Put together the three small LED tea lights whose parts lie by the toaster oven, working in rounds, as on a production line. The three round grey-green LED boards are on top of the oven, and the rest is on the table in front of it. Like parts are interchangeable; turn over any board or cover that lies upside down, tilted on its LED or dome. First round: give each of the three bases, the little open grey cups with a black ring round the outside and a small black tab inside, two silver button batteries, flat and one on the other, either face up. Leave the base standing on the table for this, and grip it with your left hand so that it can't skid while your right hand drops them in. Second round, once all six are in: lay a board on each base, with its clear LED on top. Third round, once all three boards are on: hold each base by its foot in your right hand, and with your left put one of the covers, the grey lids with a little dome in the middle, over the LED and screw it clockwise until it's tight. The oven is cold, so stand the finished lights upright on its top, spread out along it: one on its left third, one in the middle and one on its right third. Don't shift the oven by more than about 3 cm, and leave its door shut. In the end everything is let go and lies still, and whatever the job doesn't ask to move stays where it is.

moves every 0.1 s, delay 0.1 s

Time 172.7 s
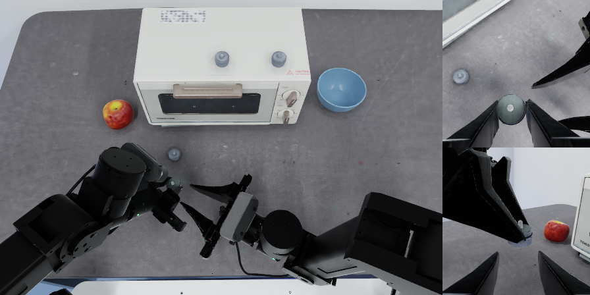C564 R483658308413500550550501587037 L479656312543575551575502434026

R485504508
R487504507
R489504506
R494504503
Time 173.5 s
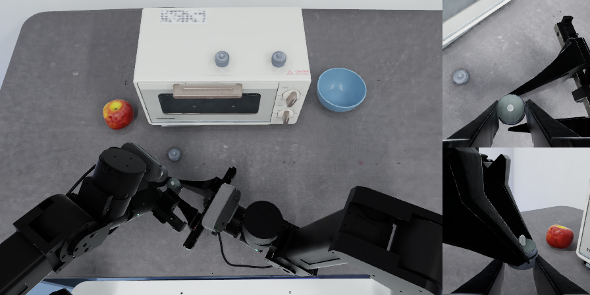C564 R477658311413500550550500587025 L479656312543574551575502434026

R499503500500499500475
R500503500500500499475
R500503499
R500503500
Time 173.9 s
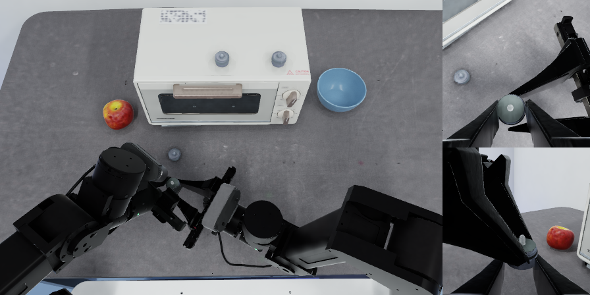C564 R477658311413500549549500587025 L479656312543575551576502435026

R500503499
R500502499
R500502500
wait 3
L501499500500499500514
L501499500500499500514
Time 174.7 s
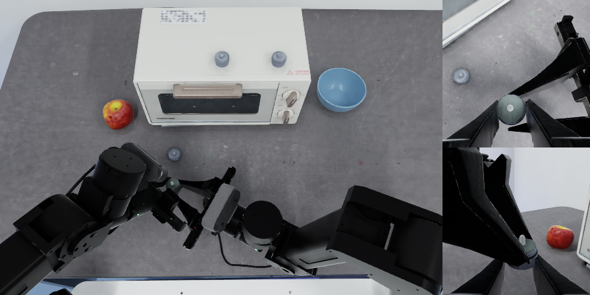C564 R477659311413501549549500587025 L479656312543575551575502434030

L500499501500500500509
R500493500 L498501501
R500493500501500503490 L498502500
R500495500 L498502500
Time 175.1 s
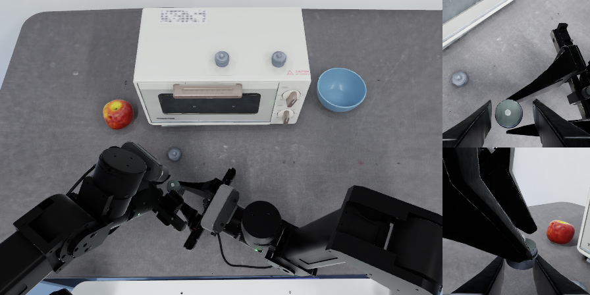C564 R477660311413503549549500587025 L480655312544574551575501434038

R500497500 L498502500
L492496493
L486490487
L480494489
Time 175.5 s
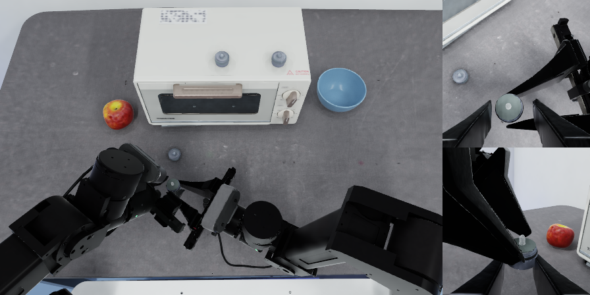C564 R477659311413501549549500587025 L477653310543574551575501434038

L477501493499502501500
L476514502499504501500
L477523509499506500500
L485532525500508500493
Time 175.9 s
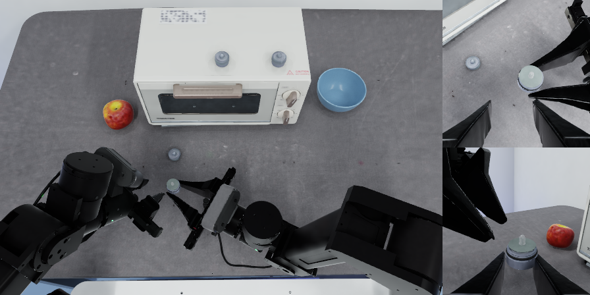C564 R477659311413501549549500587025 L467658310543576550575501434038

L493537538502509499493
L502538547503511498490
L509535550504512498493
L513530549504512498492
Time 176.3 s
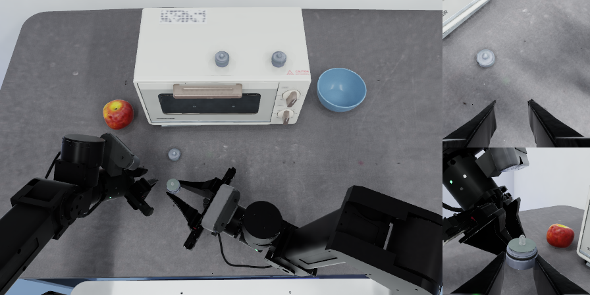C564 R477659311413501549549500587025 L465674326548577543568499426027

L514526546504510498495
L511518533503507498500
L508512521502505499500
L505505510501503499500
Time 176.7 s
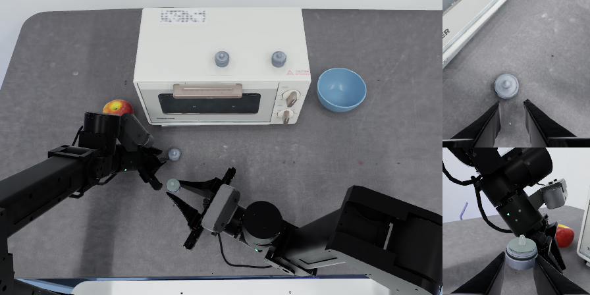C564 R477659311413501549549500587025 L468683339551576541561501421022

L503502503
L502500499
L502500499
L502500498
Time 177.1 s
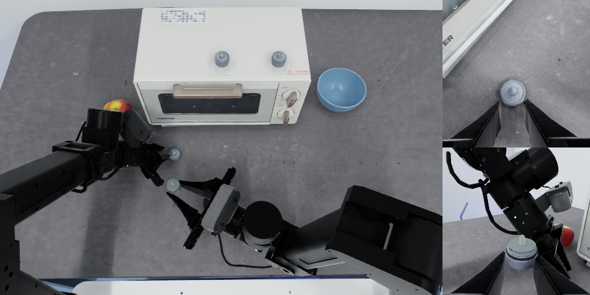C564 R477659311413501549549500587025 L469684341552575541560502420022

L502500499
hold
hold
hold
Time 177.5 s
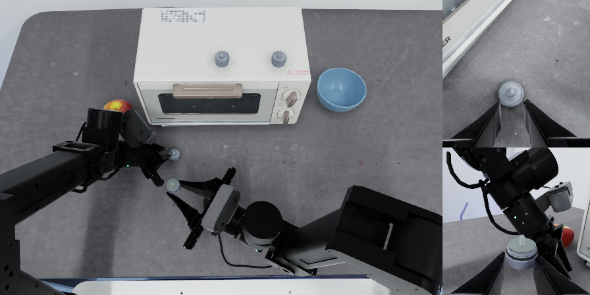C564 R477659311413501549549500587025 L469684341553575540560501420022

hold
L505507504
L510515508
L511516508
L509512509
L504505507
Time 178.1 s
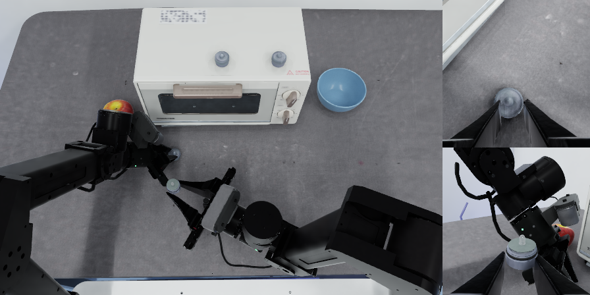C564 R477659311413501549549500587025 L472689343554575539559500419022

L501502503
L499501501500499501478
L499501501500499501478
L499501501500499501491
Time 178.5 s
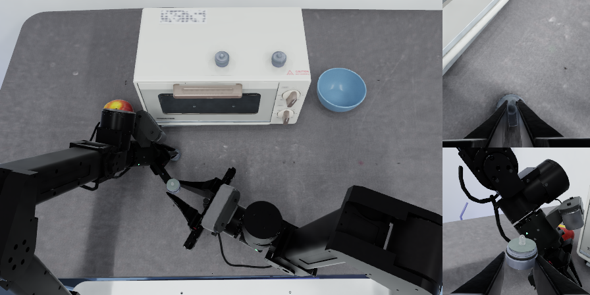C564 R477659311413501549549500587025 L473689344554574540559500419008

L499501501500499501493
L500501500500500500493
L500501500500500500493
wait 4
L495490496
L491479492
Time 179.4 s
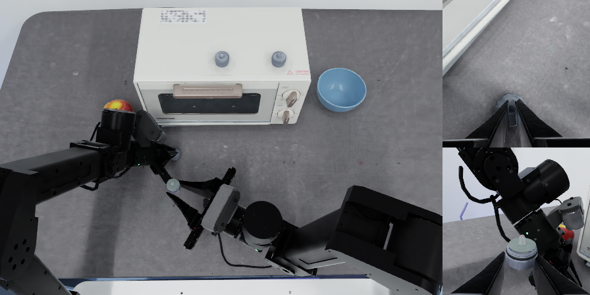C564 R477659311413501549549500587025 L473689344553575540559501420008

L489462480
L490452470
L492447462
L494448457497501500493
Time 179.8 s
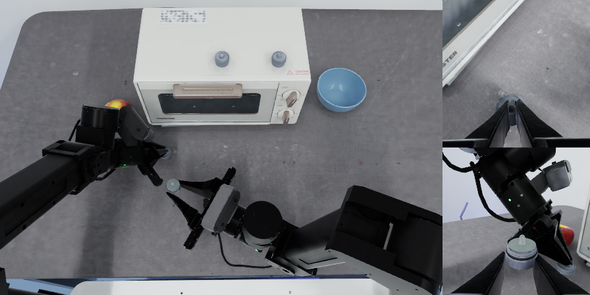C564 R477659311413501549549500587025 L469671336553574543560503420008

L497450452497501500493
L500452449497501500493
L503462448497500500493
L506470449497499500493
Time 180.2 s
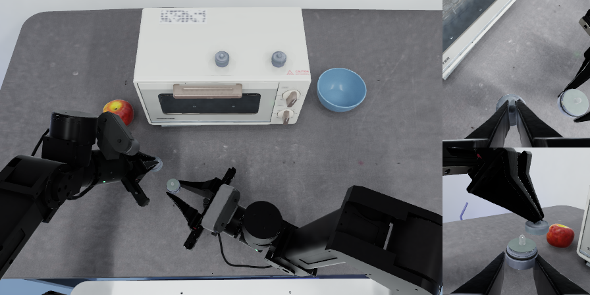C564 R477659311413501549549500587025 L470651318554573542559503419008

L506482460497499501493
L504490473497499500493
L501496486
L500498494
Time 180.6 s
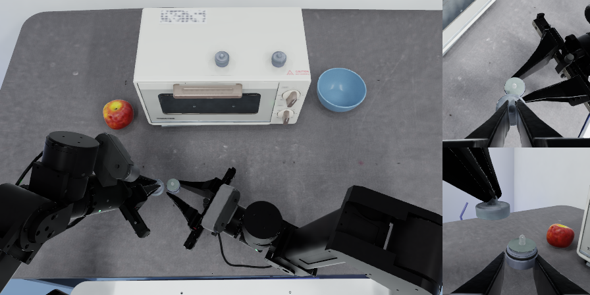C564 R477659311413501549549500587025 L472646307554574540559501419008

L499499498
L499498498
L499498498
L499498498
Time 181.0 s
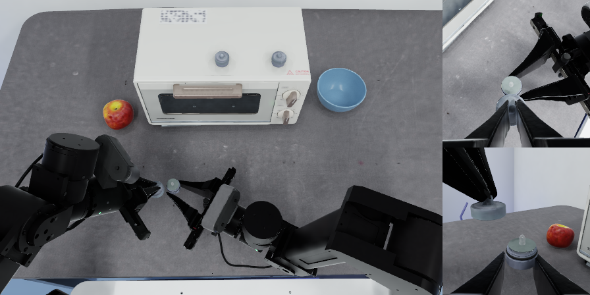C564 R477659311413501549549500587025 L472646307553575540559501419008

hold
hold
hold
hold
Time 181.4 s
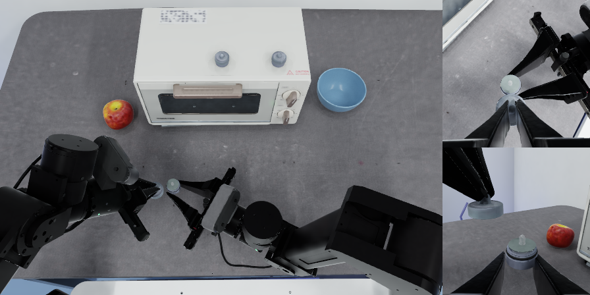C564 R477659311413501549549500587025 L472646306553575540559501419008

L507500505
L514501509
L517503513
L516503514
L511506510
